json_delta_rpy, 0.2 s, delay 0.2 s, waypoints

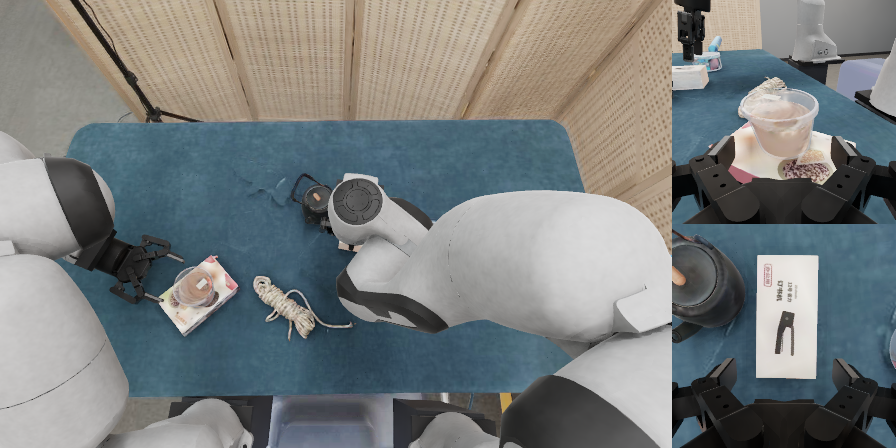R 428 -30 81, 21 -2 -98, -10 -99 0, 85. L 306 367 66, -29 -92 -25, -95 30 0, 85. Camera 140 -3 854, 37 2 -93, 5 -100 0

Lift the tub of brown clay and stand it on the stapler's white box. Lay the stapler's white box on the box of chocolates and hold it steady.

{"right": {"position": {"x": 0.7, "y": -0.3, "z": -14.8}, "rotation": {"roll": 0.2, "pitch": -0.2, "yaw": -0.1}}, "left": {"position": {"x": -3.6, "y": -22.3, "z": -8.3}, "rotation": {"roll": 0.1, "pitch": -0.1, "yaw": 0.1}}}
